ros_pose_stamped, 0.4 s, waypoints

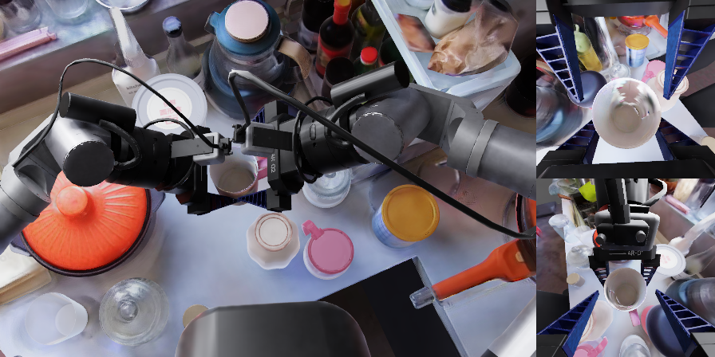R 383 2 232, 3 76 -65, 100 -4 0, 103. L 380 16 178, -2 -77 -64, -100 3 0, 77. Camera 132 -24 1060, 27 -2 -96, -6 -100 0
right_pose: {position: {x: 0.3829, y: 0.0017, z: 0.2321}, orientation: {x: -0.654, y: -0.631, z: -0.302, w: 0.287}}
right_gripper: {position: 0.1031}
left_pose: {position: {x: 0.3804, y: 0.0164, z: 0.1778}, orientation: {x: 0.630, y: -0.652, z: 0.295, w: 0.303}}
left_gripper: {position: 0.0773}

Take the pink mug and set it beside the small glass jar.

right_pose: {position: {x: 0.3490, y: -0.0996, z: 0.2214}, orientation: {x: -0.736, y: -0.555, z: -0.309, w: 0.234}}
left_pose: {position: {x: 0.2993, y: 0.0743, z: 0.1298}, orientation: {x: 0.720, y: -0.551, z: 0.335, w: 0.257}}
left_gripper: {position: 0.0626}
